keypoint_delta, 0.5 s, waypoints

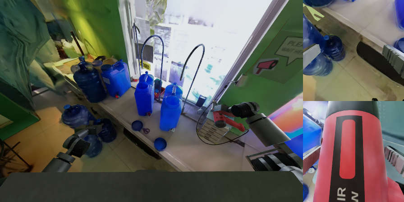R 535 676 506, -3 85 52, 96 17 -23, 78. L -438 734 430, -2 66 75, 100 2 2, 78. Base. Camera 992, 0 73 68, 100 0 0

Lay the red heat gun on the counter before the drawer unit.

R500498502556511485441491513 L500500500500500500500500500 B500500500
